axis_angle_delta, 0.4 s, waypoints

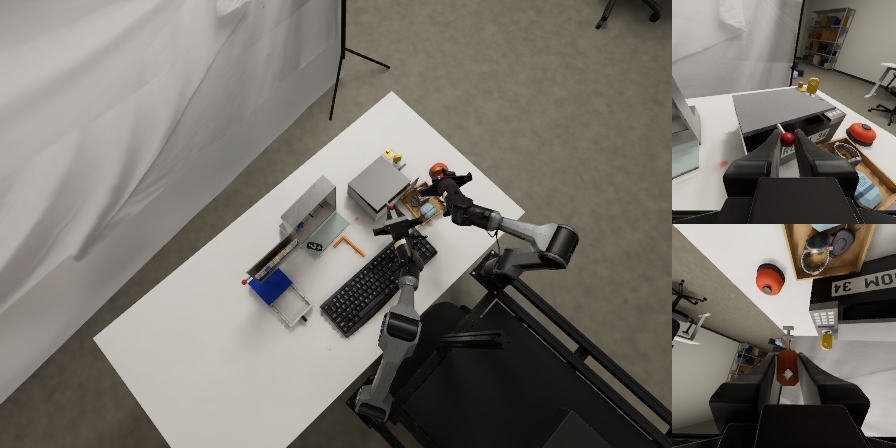R 352 -341 206, 63 -45 -63, 45 87 -18, 25. L 385 -175 123, 81 -50 -30, -49 -86 12, 17. Camera 189 252 1434, 21 -19 -96, -68 -73 -1

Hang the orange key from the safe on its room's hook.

right position: 0.3 0.0 0.6; rotation: -0.47 -0.75 0.47 1.3; gripper: 1.5
left position: 0.0 0.0 -2.3; rotation: 0.87 -0.22 0.44 5.9; gripper: 1.5
